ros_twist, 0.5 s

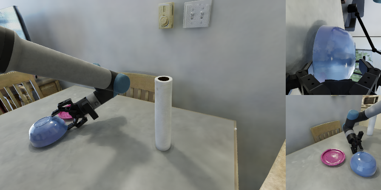R 550 128 59, -80 50 -34, -28 19 94, 85. Camera 295 -477 425, 77 47 -43, 49 -87 -6

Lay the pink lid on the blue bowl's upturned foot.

twist: {linear: {x: 0.043, y: -0.026, z: 0.011}, angular: {x: 0.00, y: -0.01, z: 0.00}}
gripper: {position: 0.085}
